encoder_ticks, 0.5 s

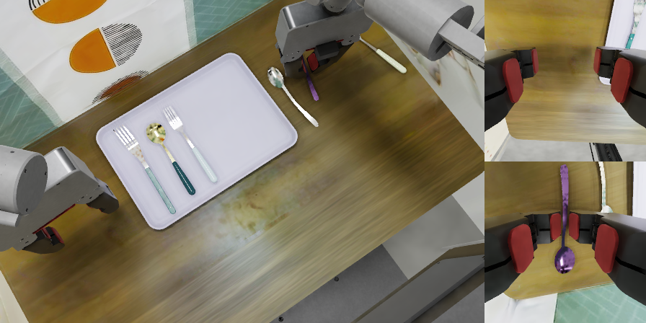R joints 15 113 65 38 -149 -67 20, 535 -264 18, 7 -1 -100, 29 96 1, 19. L joints -47 82 -142 75 38 81 -49, 493 318 108, 0 0 -100, 0 -100 0, 106. Camera 222 128 1032, 20 -14 -97, -56 -83 0
2223,3329,2785,2482,353,1281,2281,19,1516,2976,436,2906,2480,2975,1491,106

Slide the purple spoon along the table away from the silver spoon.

2267,3326,2792,2508,354,1262,2269,39,1516,2976,436,2906,2480,2975,1491,106
